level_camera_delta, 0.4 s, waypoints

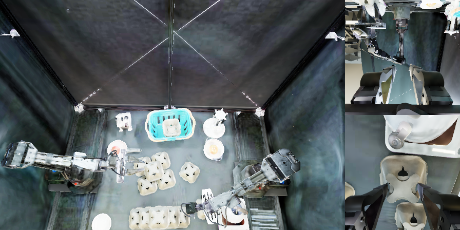R 198 1178 62, 0 100 0, 12 0 -99, 54. L -119 995 227, 100 -1 -1, 1 1 100, 22. Camera 1254, 2 90 44, 100 -2 0

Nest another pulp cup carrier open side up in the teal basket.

R452396556483509550467 L500500500500500500501
